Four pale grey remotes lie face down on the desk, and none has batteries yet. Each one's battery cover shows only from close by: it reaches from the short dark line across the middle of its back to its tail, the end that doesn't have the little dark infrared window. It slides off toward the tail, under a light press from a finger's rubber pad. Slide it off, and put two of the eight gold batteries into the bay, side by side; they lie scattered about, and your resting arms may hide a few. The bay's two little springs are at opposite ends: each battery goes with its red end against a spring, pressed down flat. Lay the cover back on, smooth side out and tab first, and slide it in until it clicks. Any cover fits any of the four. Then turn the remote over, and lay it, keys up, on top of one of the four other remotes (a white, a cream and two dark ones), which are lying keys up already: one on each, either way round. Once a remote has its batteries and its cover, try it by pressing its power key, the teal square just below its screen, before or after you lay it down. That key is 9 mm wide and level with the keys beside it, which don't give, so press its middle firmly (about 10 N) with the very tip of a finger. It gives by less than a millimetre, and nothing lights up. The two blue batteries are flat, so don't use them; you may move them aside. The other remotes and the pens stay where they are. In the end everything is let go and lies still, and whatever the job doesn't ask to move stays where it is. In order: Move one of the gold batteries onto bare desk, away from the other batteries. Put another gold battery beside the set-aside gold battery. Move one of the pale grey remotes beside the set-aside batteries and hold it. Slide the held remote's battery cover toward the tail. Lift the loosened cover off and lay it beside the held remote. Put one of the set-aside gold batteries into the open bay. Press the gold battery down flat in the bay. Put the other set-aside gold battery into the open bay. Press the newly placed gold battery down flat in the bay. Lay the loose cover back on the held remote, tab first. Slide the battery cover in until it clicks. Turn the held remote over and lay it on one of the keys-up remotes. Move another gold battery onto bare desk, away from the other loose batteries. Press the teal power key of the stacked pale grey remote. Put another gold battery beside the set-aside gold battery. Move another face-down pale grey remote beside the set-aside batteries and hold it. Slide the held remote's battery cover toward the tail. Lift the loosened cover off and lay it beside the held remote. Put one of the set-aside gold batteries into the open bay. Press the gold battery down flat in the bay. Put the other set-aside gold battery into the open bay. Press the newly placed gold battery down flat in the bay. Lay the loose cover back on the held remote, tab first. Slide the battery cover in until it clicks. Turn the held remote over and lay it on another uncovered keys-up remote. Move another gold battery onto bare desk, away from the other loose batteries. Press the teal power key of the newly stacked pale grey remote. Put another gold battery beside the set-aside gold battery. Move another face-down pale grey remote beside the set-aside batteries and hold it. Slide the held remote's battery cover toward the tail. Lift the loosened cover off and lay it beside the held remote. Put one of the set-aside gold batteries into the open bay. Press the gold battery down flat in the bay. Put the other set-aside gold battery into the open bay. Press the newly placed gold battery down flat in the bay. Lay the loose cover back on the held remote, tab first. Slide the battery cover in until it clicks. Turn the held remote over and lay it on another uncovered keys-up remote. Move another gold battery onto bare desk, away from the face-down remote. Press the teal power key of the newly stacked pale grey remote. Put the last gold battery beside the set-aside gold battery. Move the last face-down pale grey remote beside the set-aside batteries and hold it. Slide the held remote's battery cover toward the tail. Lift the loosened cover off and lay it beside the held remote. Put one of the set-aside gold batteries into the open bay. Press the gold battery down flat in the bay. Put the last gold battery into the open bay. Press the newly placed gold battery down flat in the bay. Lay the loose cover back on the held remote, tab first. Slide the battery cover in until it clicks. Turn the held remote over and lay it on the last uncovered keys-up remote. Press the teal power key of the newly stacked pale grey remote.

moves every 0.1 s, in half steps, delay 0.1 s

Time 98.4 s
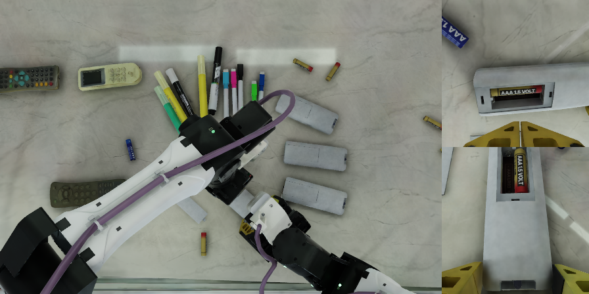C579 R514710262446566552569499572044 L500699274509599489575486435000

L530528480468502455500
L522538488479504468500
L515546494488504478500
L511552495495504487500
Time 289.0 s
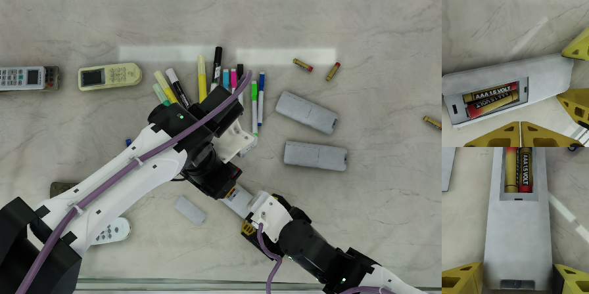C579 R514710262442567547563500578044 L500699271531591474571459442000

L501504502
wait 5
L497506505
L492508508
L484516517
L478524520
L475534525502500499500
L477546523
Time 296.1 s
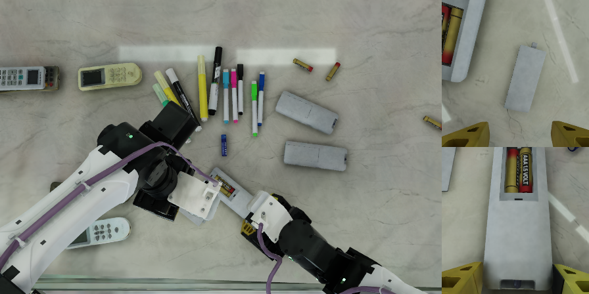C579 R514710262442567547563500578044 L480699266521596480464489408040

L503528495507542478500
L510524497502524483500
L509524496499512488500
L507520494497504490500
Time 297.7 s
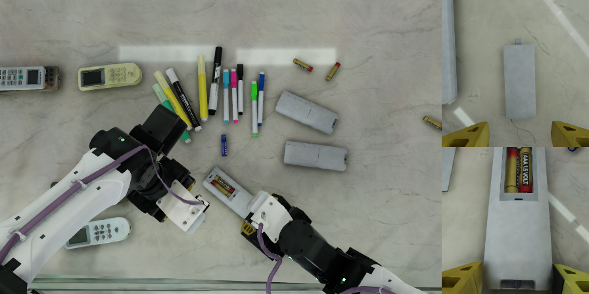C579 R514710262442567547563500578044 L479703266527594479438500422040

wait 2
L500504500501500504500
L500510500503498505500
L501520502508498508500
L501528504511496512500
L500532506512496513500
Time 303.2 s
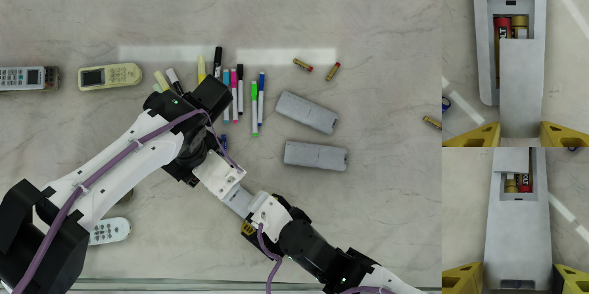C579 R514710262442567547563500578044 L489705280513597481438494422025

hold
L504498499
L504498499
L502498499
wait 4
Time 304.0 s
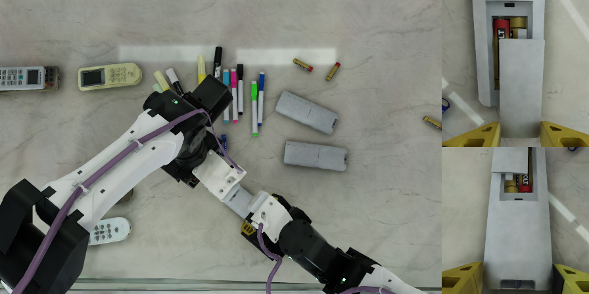C579 R514710262442567547563500578044 L489705280514597481438493422025

L503500503
L505502503502498501500
L505504505
L506506507505496503500
L506508507
L506510509
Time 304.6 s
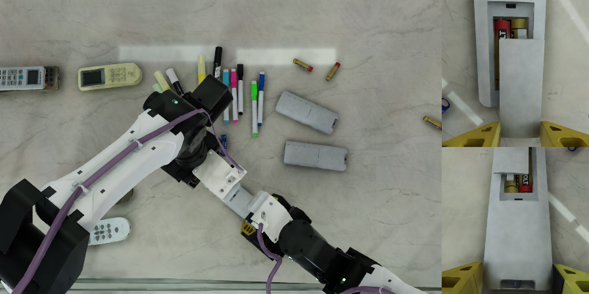C579 R514710262442567547563500578044 L489705280514597481439493421025

L504508509
L505510511
L505508511
L505508511
L505508511
L505508511
L503508512
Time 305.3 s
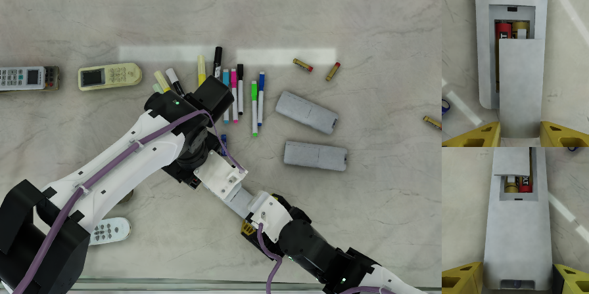C579 R514710262442567547563500578044 L490705279514597481440493420025

L503510510
L501508510
L502504506
L500504506
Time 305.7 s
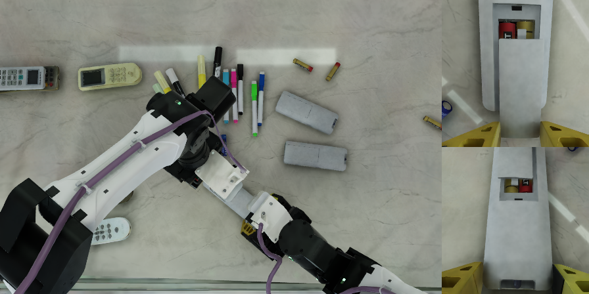C579 R514710262442567547563500578044 L490706280513597482440493421025

L499504504
L499504504
L499502502
hold
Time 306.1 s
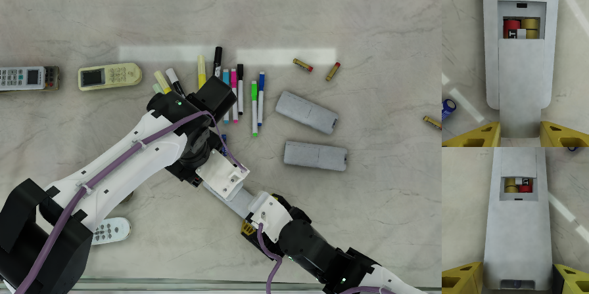C579 R514710262442567547563500578044 L490706280513598483440494420025

hold
hold
L499502498498500501514
L499502498500500500511
L499500498498500501506
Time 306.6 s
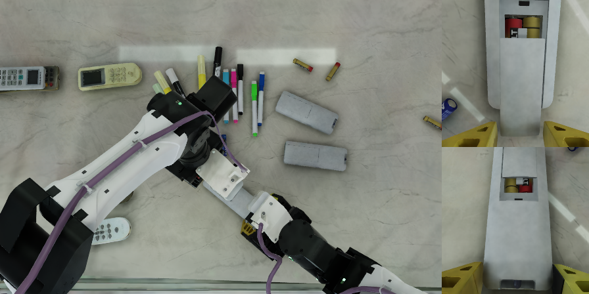C579 R514710262442567547563500578044 L490707281513598484440495420033

L499498496
L498496494
L498498494
L493498498498502499500
L490500503
L480504511501504496500
L475508515503506495500
L473510522505508495500
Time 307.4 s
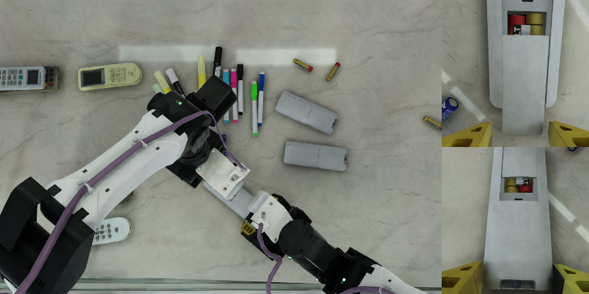C579 R514710262442567547563500578044 L490707282513598484440495420036

L474512521504508493500
L491508521504508493500
L501508520503508495500
L512510522501508496500
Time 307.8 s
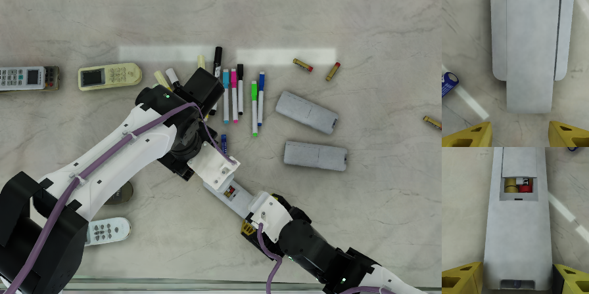C579 R514710262442567547563500578044 L487708285514598486439498421036

L522508529501506496500
L524502523503506495500
L523498510501504496500
L525496492
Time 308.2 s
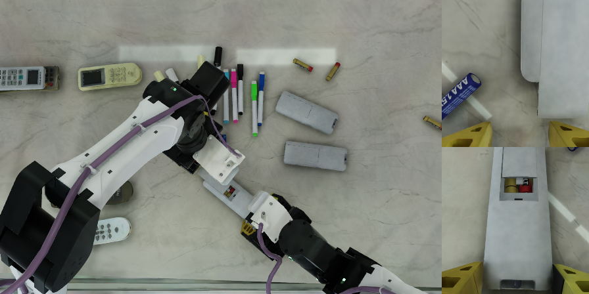C579 R514710262442567547563500578044 L489710289515598487438499421036

L529496484
L535496474
L538496472497502495500
L538496472493500489500
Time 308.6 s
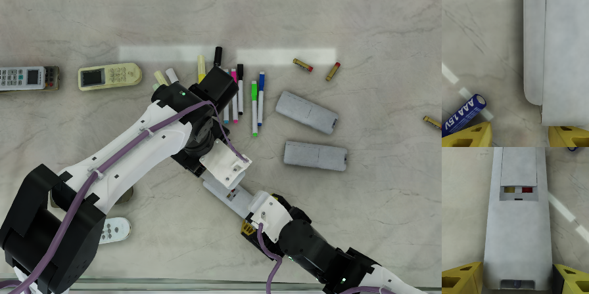C579 R514710262442567547563500578044 L493710286515598486437499423036

L539494473490498484500
L539494469487498481500
L541494467484500479500
L541494467484500477500
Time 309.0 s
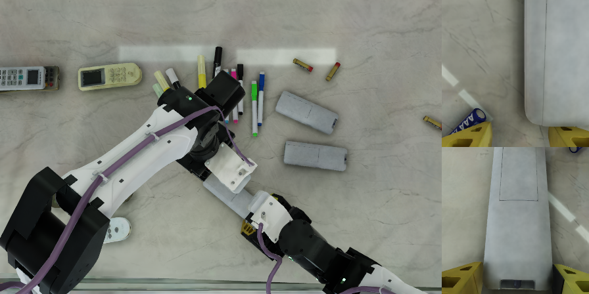C579 R514710262442567547563500578044 L495710285515598486437499422036

L544494464484500477500
L542494464484500477500
L542494464484500477500
L542494464484500477500
L542494464484500477500
L542494464484502477500
L542494464484502477500
L542492464484502477500
L542494464484502477500
L534494471487502481500
L527496476487502483500
L510494489490502486500
L494490500493502489500
L474476494496502491500
L459464484496504493500
L449444470501504487500
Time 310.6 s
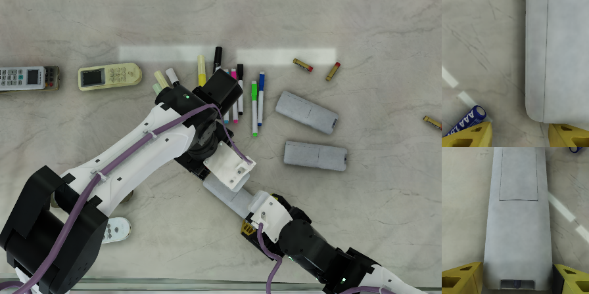C579 R514710262442567547563500578044 L494710285516597485438498422036

L452422459510504481500
R499484502499500496490 L466412457524506471500
R499468502497500495490 L483414467537506461500
R493442498491498504490 L489426474547506457500
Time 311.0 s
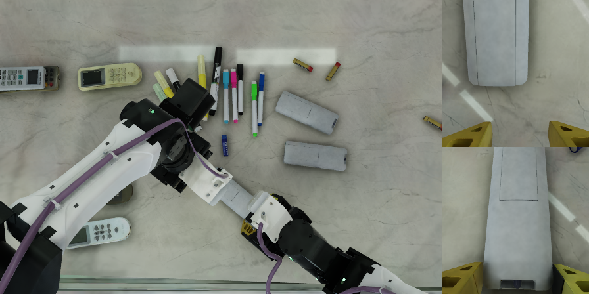C579 R514709261443568546563500578044 L485702278521597489438504421036

R487424491483496515490 L490430478552506453500
R467392500470498545490 L494428485556504452500
R448360514459504573490 L497424490559504450500
R439346536444514595490 L513416511566502444500
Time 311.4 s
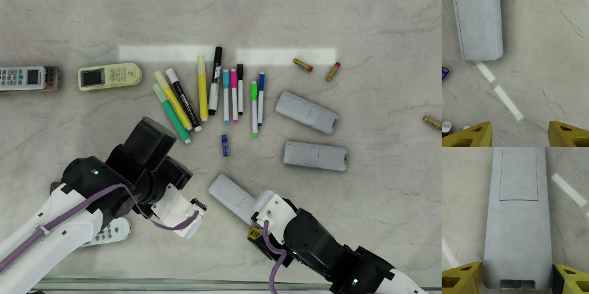C579 R517705259442573537564512576044 L479694270536593509441530425036

R435338546434516610490 L525410526569498439500
R446334553424516613490 L541404545570494434500
R451324558424512615490 L549398555567492431500
R459318566423506609490 L552396557562492430500
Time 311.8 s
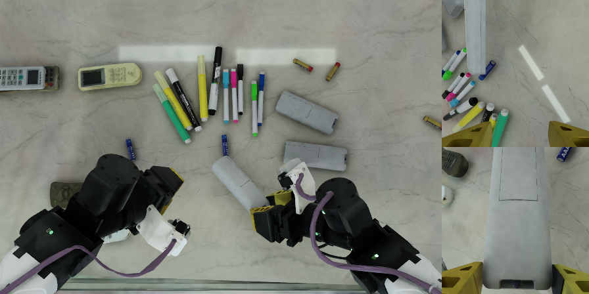C579 R516694264423558524562564546044 L480686270555576534453562437036

R469312570424502604490 L549394553560492429500
R478334568427500591490 L545392546557494432500
R487356561429498578490 L539390539555496432500
R491392546443498558490 L536386536553498435500
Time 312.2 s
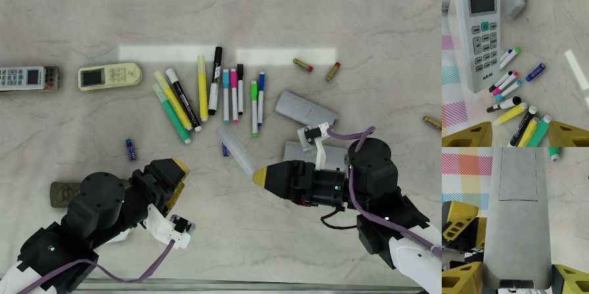C579 R514681275407532516532595494044 L484682276568552551474583450036

R495416536455500543490 L532394529550500439500
R494424524483496529490 L527404524546500445500
R493428520504494522490 L523406519544502445500
R490428519519494518490 L525422518535502454500
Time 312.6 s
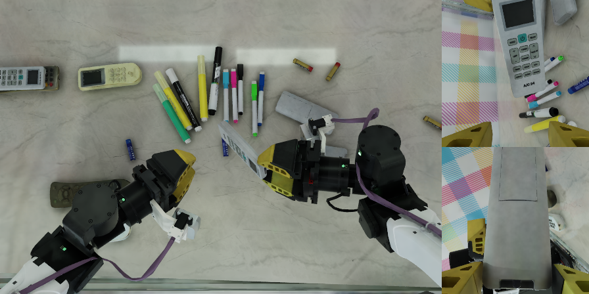C579 R515679278403523512516590460044 L488677280575530559493592462036

R491430521525494516490 L527438516529502459500
R491434521529494515490 L534454518521502470500
R491434521531494515490 L537466522515502478500
R494442518530496513490 L535460522514502482500
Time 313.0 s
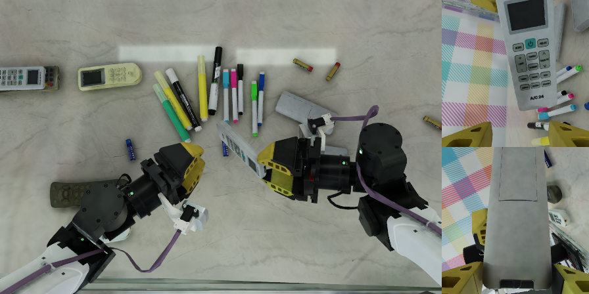C579 R514676279403520511514590458044 L492679283577521560501594465036

R497458511523498510490 L532442527518500483500
R498472507516498506490 L522432521520498482500
R497480505514500505490 L514438515518498483500
R499486504509500502490 L505446511516498483500
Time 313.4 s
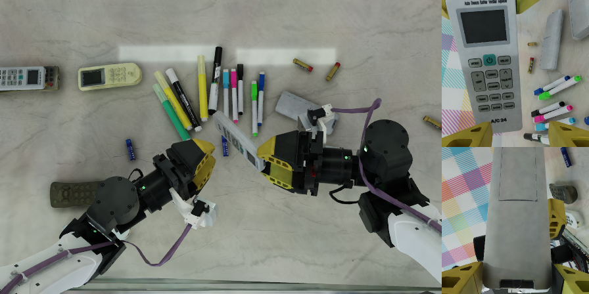C579 R514671280402515510511593466044 L496680285579521558502593464036

R501492504506502500490 L503446512517496485500
L503446512517496485500
L503446512517496485500
L503448512517498485500
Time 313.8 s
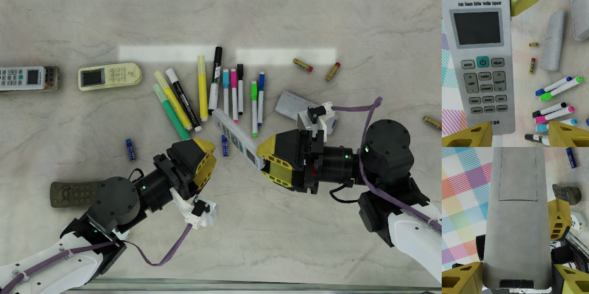C579 R514670281402514511510594468044 L496680285579520558502593464036

L504456507513498488500
L502468506510500491500
L501480502507500494500
L500488500
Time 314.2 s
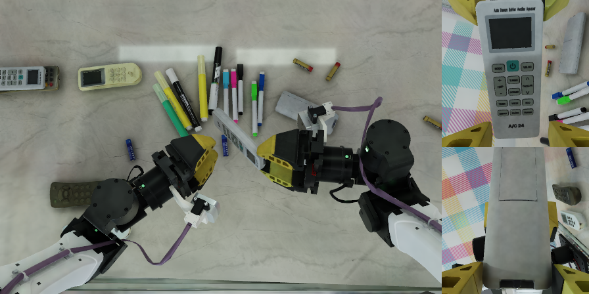C579 R514670281402514511510594468044 L497675287579512560508595470036

L500496500
hold
hold
L500504500
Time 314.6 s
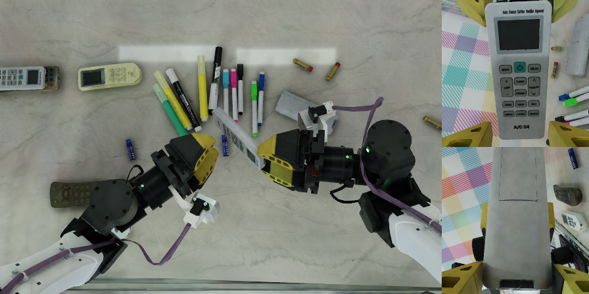C579 R514670281402514511510595469044 L497673287579510560509596472036

L500504500
L499504498
L499504498
L499504498
L499504498
L499504498
